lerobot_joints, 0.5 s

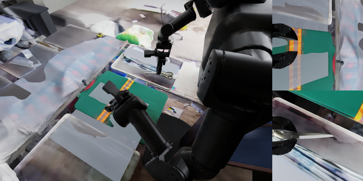R joints -27 -68 61 -110 -101 55 -41, 247 -305 39, 2 1 -100, 34 -94 0, 20. L joints -3 31 -25 -116 59 52 44, 439 145 106, 64 -10 -76, -14 -99 1, 31. Camera 146 478 799, 21 -57 -79, -94 -35 1
{"right_j1.pos": -27.0, "right_j2.pos": -67.7, "right_j3.pos": 61.0, "right_j4.pos": -110.3, "right_j5.pos": -100.8, "right_j6.pos": 55.1, "right_j7.pos": -41.0, "right_grip.pos": 19, "left_j1.pos": -3.0, "left_j2.pos": 30.7, "left_j3.pos": -25.0, "left_j4.pos": -116.2, "left_j5.pos": 59.1, "left_j6.pos": 51.6, "left_j7.pos": 43.6, "left_grip.pos": 30}

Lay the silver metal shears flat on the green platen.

{"right_j1.pos": -29.6, "right_j2.pos": -62.6, "right_j3.pos": 60.5, "right_j4.pos": -106.4, "right_j5.pos": -105.6, "right_j6.pos": 56.6, "right_j7.pos": -46.2, "right_grip.pos": 0, "left_j1.pos": -3.0, "left_j2.pos": 30.7, "left_j3.pos": -25.0, "left_j4.pos": -116.2, "left_j5.pos": 59.2, "left_j6.pos": 51.6, "left_j7.pos": 43.6, "left_grip.pos": 30}
